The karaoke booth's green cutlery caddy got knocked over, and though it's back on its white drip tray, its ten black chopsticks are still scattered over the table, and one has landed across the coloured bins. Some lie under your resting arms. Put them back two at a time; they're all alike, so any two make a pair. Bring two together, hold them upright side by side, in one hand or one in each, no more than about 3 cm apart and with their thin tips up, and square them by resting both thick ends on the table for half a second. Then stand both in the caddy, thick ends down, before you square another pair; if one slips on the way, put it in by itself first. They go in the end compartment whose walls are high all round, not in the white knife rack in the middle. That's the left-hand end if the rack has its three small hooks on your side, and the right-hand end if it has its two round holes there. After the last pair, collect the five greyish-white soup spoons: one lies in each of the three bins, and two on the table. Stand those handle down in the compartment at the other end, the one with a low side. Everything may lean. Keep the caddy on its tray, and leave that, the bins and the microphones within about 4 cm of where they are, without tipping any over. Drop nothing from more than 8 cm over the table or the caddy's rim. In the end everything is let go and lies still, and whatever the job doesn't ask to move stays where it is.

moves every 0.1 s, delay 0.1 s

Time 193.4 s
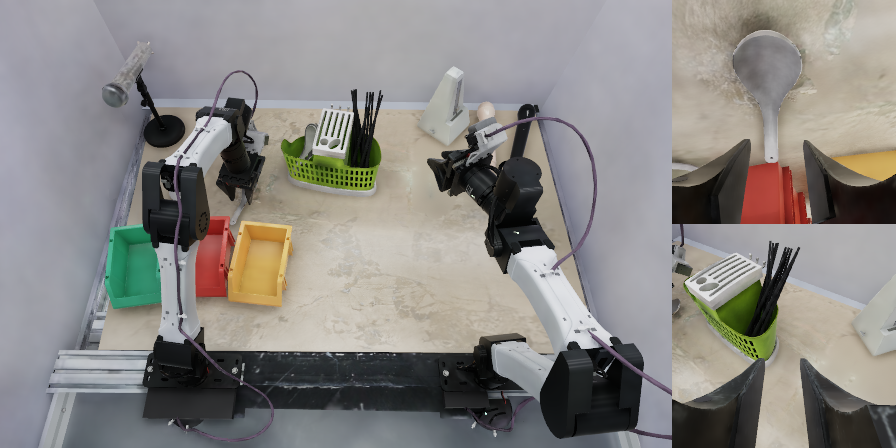C562 R553673382451510587587502549030 L444734393504600504596497473041

L496512496498499504500
L496512496498499504500
L496512496497499504500
L497510496497499503500
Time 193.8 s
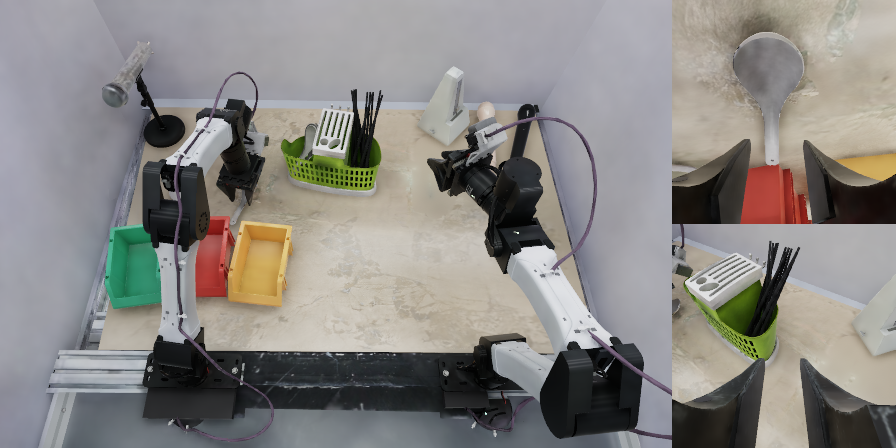C562 R553673382451510587587502549030 L444735393502600503596499473041

L498508497498499502500
L499503498
hold
L500498501
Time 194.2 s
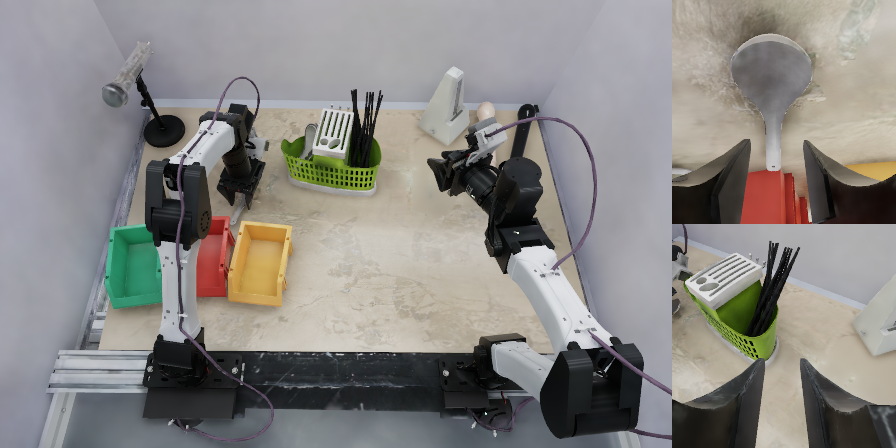C562 R553673382451510587587502549030 L443737392500600501597500474041

L501498501
L501498501
L501498501
L500498501
L500498501
L500498501
L500498501
L500498501
L499502501500502500500
L498506501499504500500
L498510501498504500500
L497515501497504500500
L498517501496503500500
L498516501497502500500
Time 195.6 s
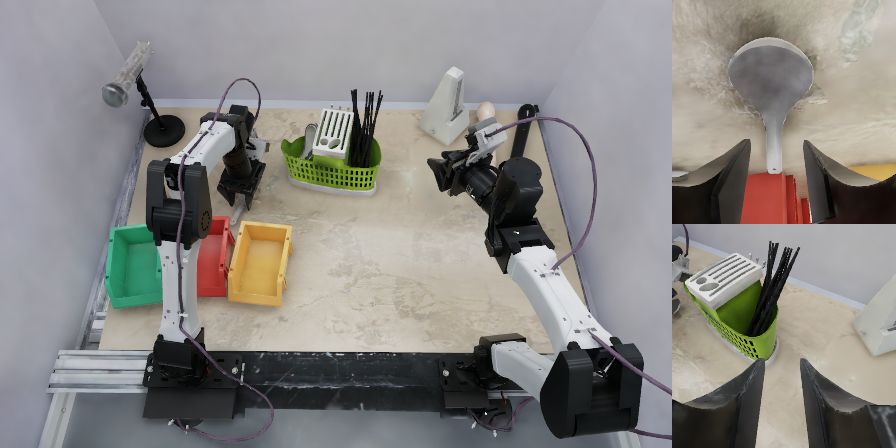C562 R553673382451510587587502549030 L443740391500600499596500472041

L499509503
L499502504
L499501505501501500460
L499501505501501500460
